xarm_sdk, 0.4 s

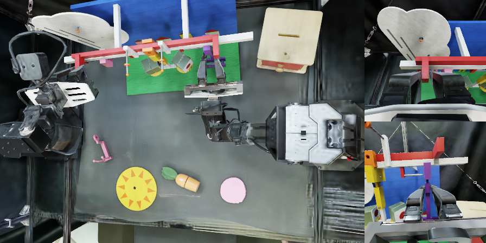R 204 -127 232, 91 4 41, 4 -100 -1, 13. L 155 179 321, 77 4 -64, 6 -100 0, 12. Camera 1 -209 875, 5 23 -97, 1 -97 -23
right.set_servo_cartesian([204.1, -126.6, 232.3, -1.1, -65.5, -176.5])
right.set_gripper_position(174)
left.set_servo_cartesian([155.4, 179.2, 320.8, 180.0, -50.1, 3.3])
left.set_gripper_position(162)

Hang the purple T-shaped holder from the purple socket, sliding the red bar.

right.set_servo_cartesian([204.1, -127.2, 231.7, -0.7, -65.5, -177.0])
right.set_gripper_position(0)
left.set_servo_cartesian([156.4, 163.0, 320.8, 179.9, -50.1, 3.4])
left.set_gripper_position(0)
